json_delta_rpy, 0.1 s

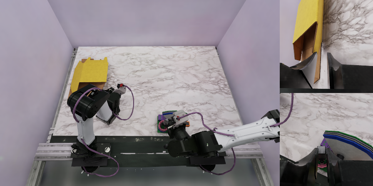R 115 -93 151, 87 37 -32, 39 -92 0, 16. L 348 269 44, 92 34 -22, 2 -58 -81, 20. Camera -107 49 848, 48 -1 -88, -1 -100 0

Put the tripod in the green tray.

{"right": {"position": {"x": -0.6, "y": -0.1, "z": -1.7}, "rotation": {"roll": -0.4, "pitch": 0.1, "yaw": 0.2}, "grip": 0.00}}
